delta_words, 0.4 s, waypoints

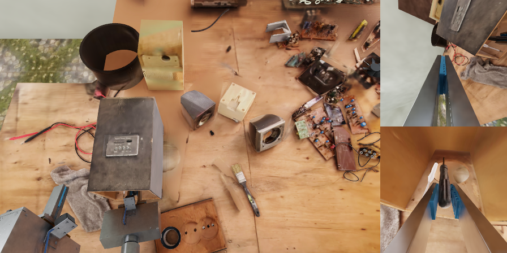R -172 730 103, -14 56 81, 98 0 17, 19. L -264 482 60, -13 50 86, 32 84 -44, 0. Base. Camera 803, -1 92 39, 100 1 0

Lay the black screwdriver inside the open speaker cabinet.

R down 12 near 1 tipaway 0 open 15 L left 1 B500500500
